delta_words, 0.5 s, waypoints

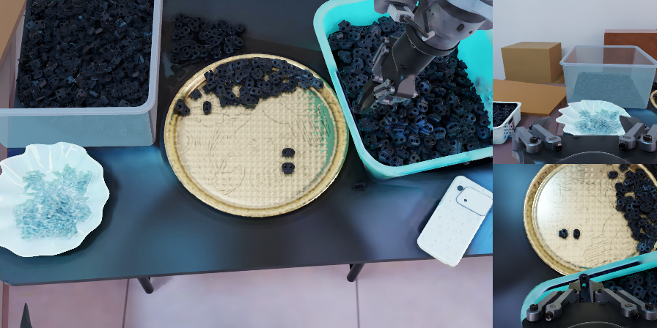R 170 778 459, -29 96 -2, 1 2 100, 13. L -318 771 160, -12 25 96, 99 -2 13, 90. Camera 915, 0 90 43, 100 0 0

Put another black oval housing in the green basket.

R right 42 down 51 away 15 cw 1 open 18
